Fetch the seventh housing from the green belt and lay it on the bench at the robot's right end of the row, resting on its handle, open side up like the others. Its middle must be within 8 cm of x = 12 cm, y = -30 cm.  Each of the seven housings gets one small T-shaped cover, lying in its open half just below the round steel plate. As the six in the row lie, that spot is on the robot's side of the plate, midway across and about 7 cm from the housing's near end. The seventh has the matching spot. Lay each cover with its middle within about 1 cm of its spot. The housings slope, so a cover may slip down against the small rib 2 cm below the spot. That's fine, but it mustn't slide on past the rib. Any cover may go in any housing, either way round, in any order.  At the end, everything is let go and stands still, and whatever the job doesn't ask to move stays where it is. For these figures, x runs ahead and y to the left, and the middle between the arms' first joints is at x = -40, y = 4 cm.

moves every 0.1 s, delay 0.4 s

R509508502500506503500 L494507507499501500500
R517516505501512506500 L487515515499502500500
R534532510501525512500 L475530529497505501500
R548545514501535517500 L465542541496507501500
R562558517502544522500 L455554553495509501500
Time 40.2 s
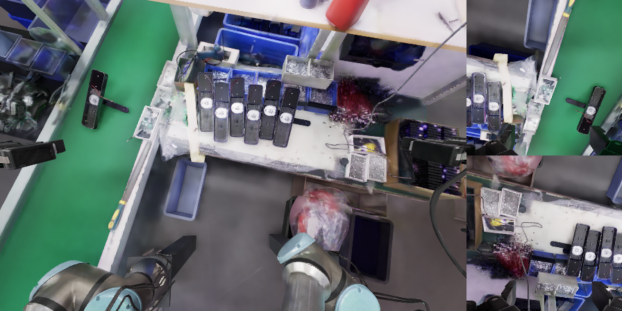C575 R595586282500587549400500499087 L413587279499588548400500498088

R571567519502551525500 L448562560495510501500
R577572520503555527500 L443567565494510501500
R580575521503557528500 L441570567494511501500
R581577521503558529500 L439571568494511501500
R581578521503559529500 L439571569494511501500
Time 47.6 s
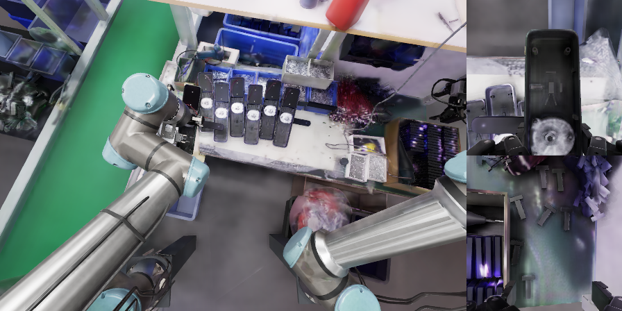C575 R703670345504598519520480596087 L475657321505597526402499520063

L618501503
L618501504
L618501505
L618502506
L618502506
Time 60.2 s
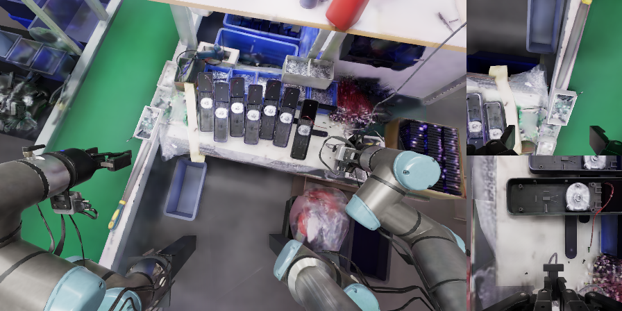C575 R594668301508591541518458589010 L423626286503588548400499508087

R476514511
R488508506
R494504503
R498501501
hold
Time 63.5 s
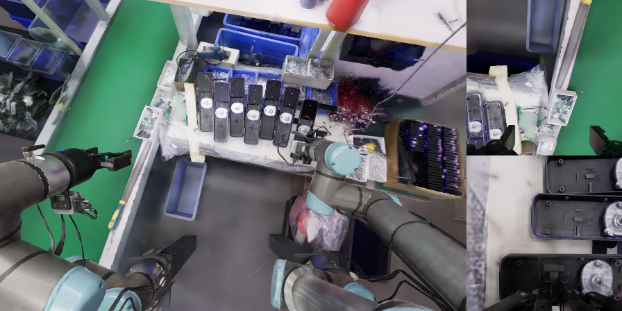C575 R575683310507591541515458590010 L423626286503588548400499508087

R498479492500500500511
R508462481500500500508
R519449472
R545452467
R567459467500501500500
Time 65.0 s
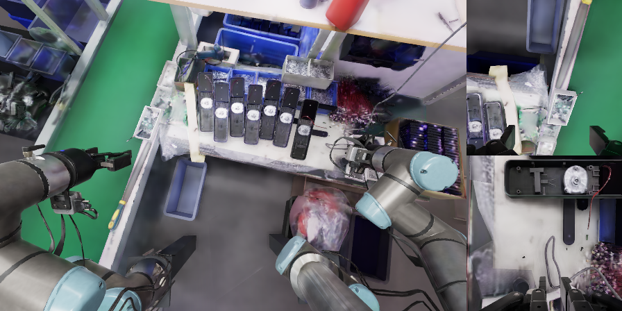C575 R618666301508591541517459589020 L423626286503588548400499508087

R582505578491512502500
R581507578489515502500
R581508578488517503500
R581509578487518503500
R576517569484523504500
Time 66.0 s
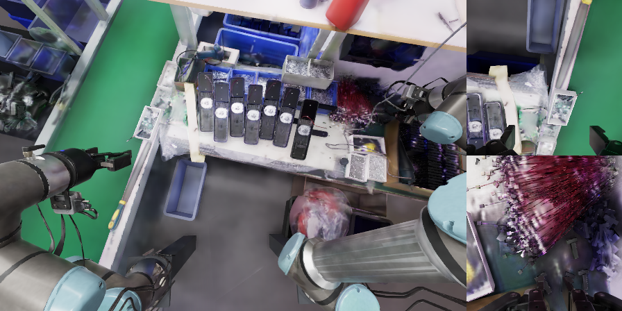C575 R670669345512597520543477587025 L423626286503588548400499508087

R513549505487517502500
R507543503492510501500
R503534502496505501500
R502527501
R501518501
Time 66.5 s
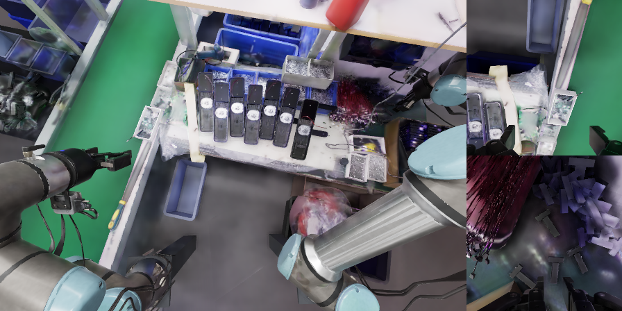C575 R679682351509599495568498573025 L423626286503588548400499508087

R501511500
R501506500
R500503500
hold
hold
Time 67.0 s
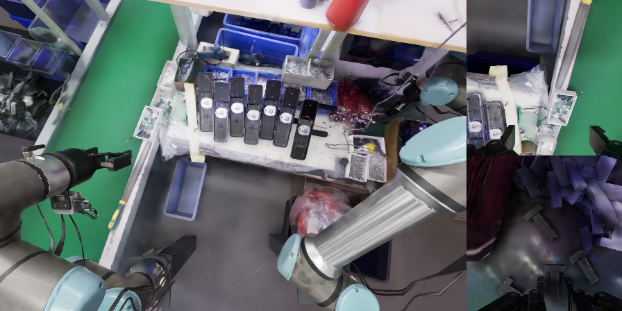C575 R680691351508599491571501571025 L423626286503588548400499508087

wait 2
R500501500500500500475
R500500500500500500475
R500500500500500500475
hold
R499486497500500500485
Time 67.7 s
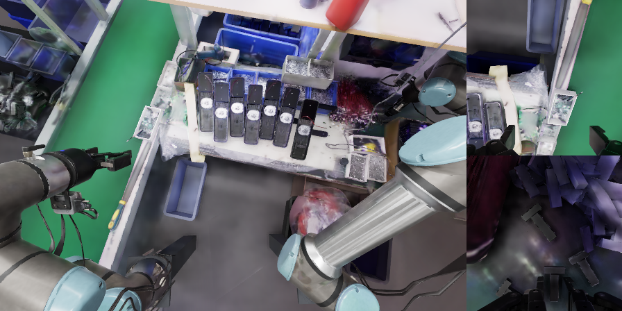C575 R680692351508599491571501570025 L423626286503588548400499508087

R498473495500500500491
R495452493506492498491
R492435491512484496491
R485426486520473495491
R478422482527464493491
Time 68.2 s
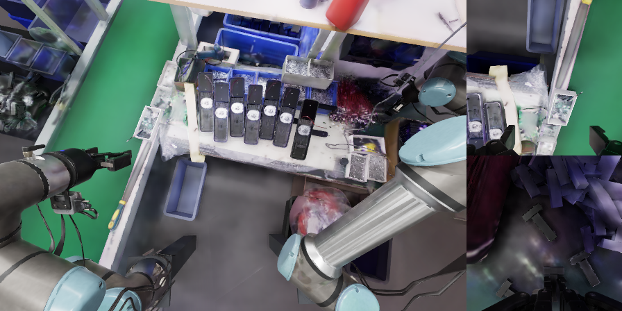C575 R680691351508599491571501570010 L423626286503588548400499508087

R464434463527464493491
R451447446525466493491
R440463430522470494491
R432475420520472494491
R426484417517476495491
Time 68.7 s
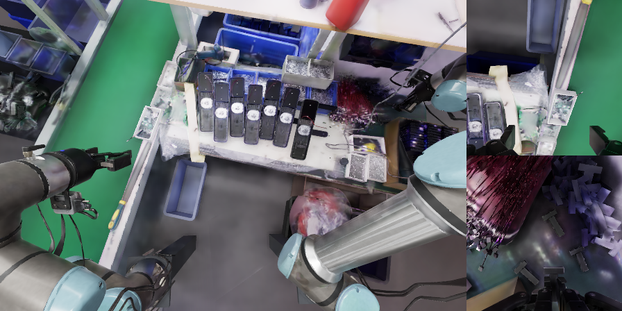C575 R675671346511598513550483585009 L423626286503588548400499508087

R422490417515479496491
R417495420511486497491
R413499423507491498491
R407502431504495498491
R403505438502498499491
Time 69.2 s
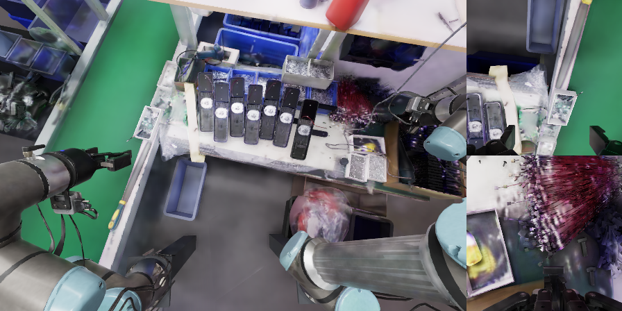C575 R655663323509593536524463590009 L423626286503588548400499508087

R397506455501499498491
R392507469
R391506491500501496491
R390506508500501495491
R391505523500502495491
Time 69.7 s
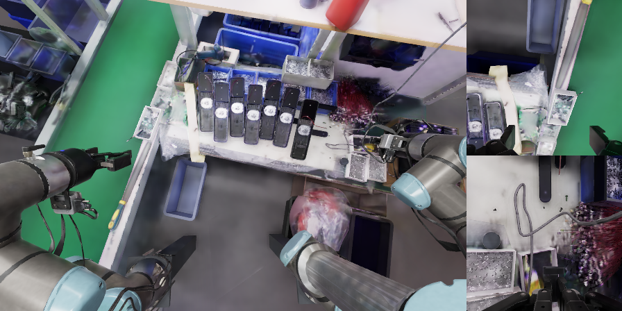C575 R630664304508591540518459589009 L423626286503588548400499508087

R392504533500502494491
R392508538499502495491
R393510543500502494491
R399516541500501495491
R405521540500501495491
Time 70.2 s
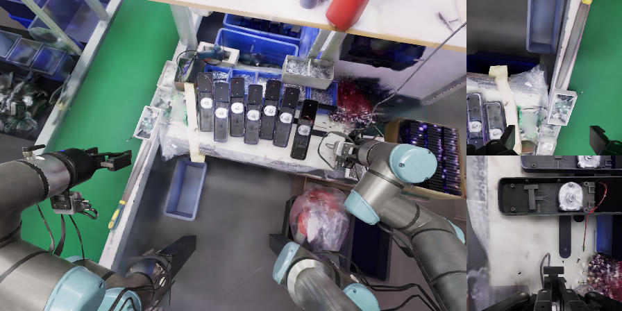C575 R594666306513591539518459589009 L423626286503588548400499508087

R422521533500501496491
R437520526500501496491
R458515518
R474509511
R486504507
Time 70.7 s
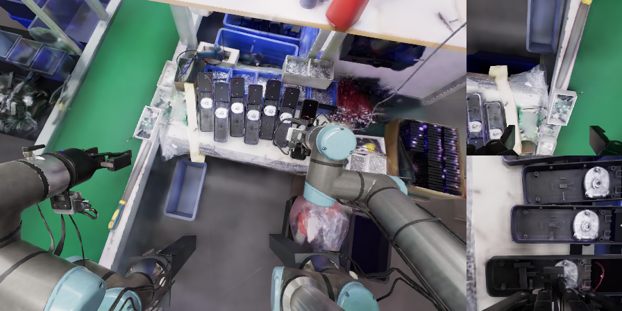C575 R565672317518591538517459590009 L423626286503588548400499508087

R493501504
R497499503
R499499502
R499498502
R500499501
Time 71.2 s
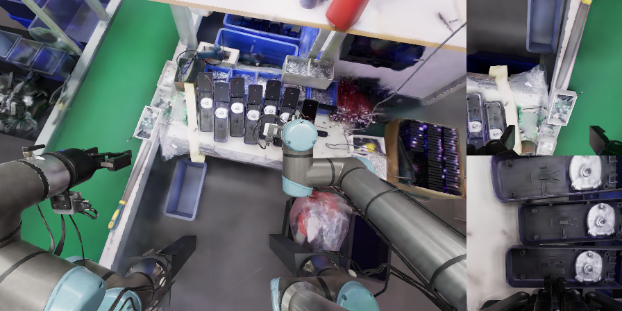C575 R557675321520590538517459590009 L423626286503588548400499508087

hold
hold
hold
R500507503
R499515506
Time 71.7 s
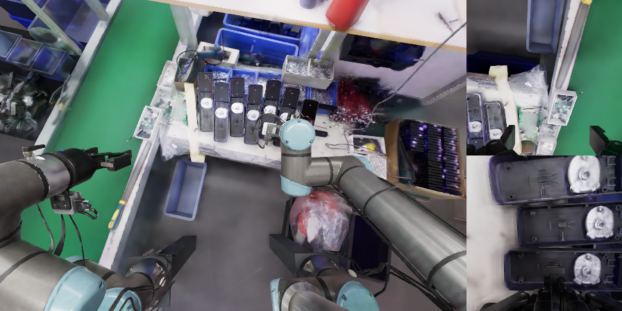C575 R557675321520590538517458589009 L423626286503588548400499508087

R500520508
R500522510
R501521509
R501518508
R501514506
R501510504
R501507503500501501514
R501504502500501501511
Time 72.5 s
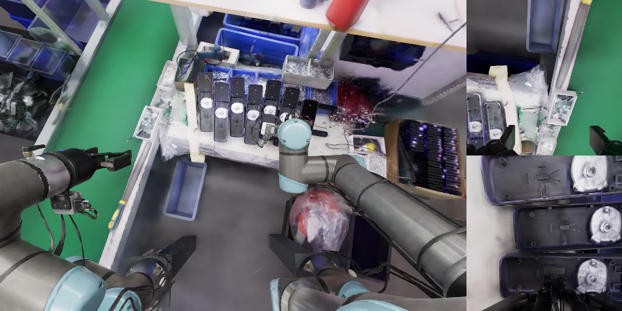C575 R557680324520590538517458589009 L423626286503588548400499508087

R499492496500501501511
R498480490500500500511
R508463481500500501508
R518449472
R544452466500499502500
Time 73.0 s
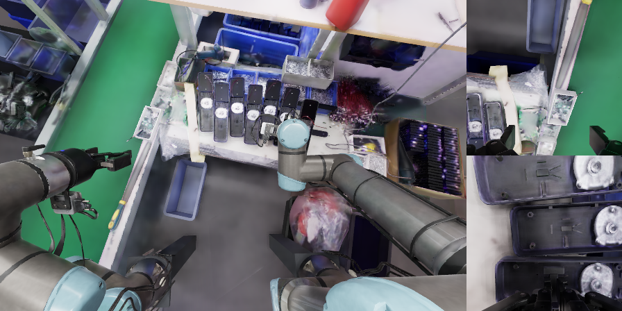C575 R557682325520590538517458589017 L423626286503588548400499508087

R566458463501499503500
R584471460501498504500
R595481458501498505500
R600489456501498505500
R602493455501498505500
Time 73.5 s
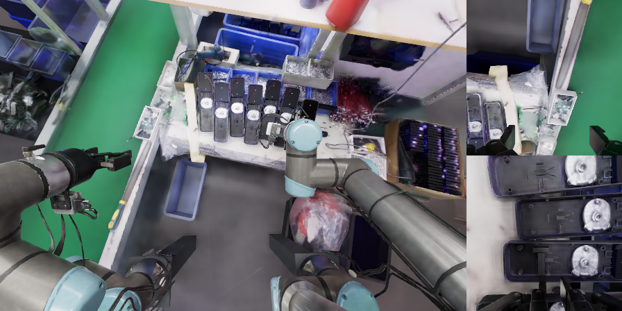C575 R563671318519590539518458589020 L423626286503588548400499508087

R604495458501498505500
R605496461501498505500
R607496477501498505500
R608496492501498504500
R604495516501499503500
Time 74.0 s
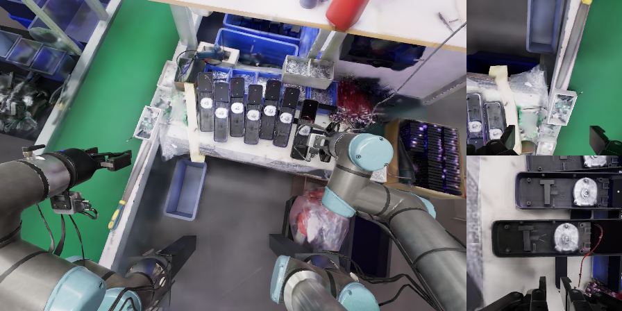C575 R593666306514591540518458589020 L423626286503588548400499508087

R601495536
R594497555500499502505
R587500568499499502505
R578505578495498506505
R571509585491496509505
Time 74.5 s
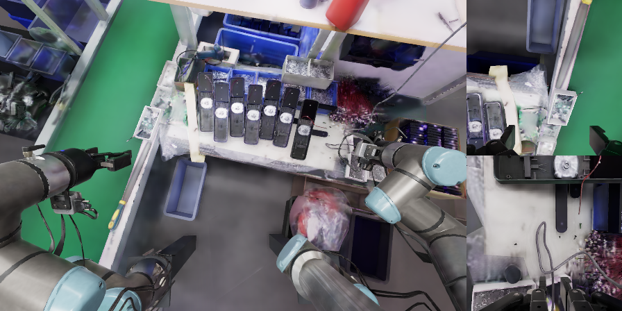C575 R624664304509591541518458589020 L423626286503588548400499508087

R563514591488494513500
R556517595486493515500
R549522596485492517500
R545526595484492518500
R533535579480491522500
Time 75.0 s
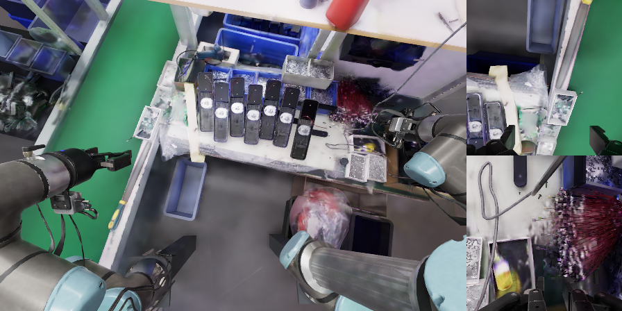C575 R651665328502594535518465592025 L423626286503588548400499508087

R523543563477489526500
R514549545479490523500
R507553533483492519500
R503548522489495513500
R501543516493497508500
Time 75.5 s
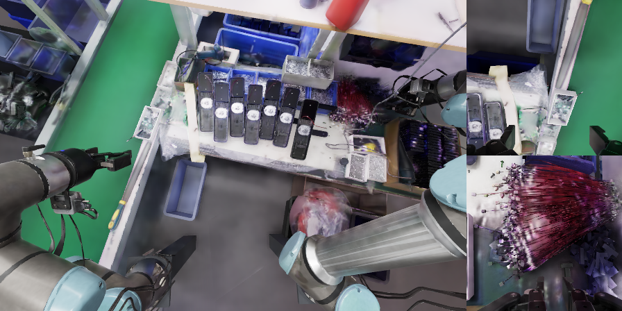C575 R663672353483597519515483597025 L423626286503588548400499508087

R500535510496498504500
R500529506498499502500
R499520503
R499513501
R499507501
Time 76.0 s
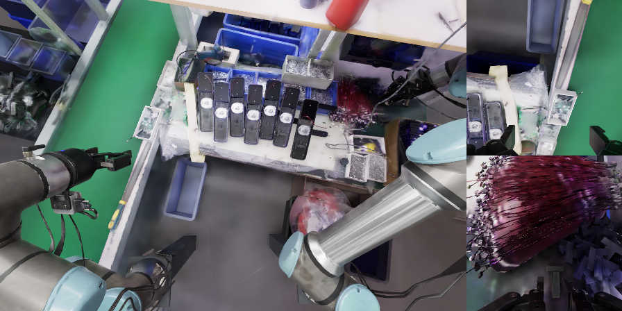C575 R666686361467594504510499599025 L423626286503588548400499508087

R499504500
R499503500
R499502500
hold
hold
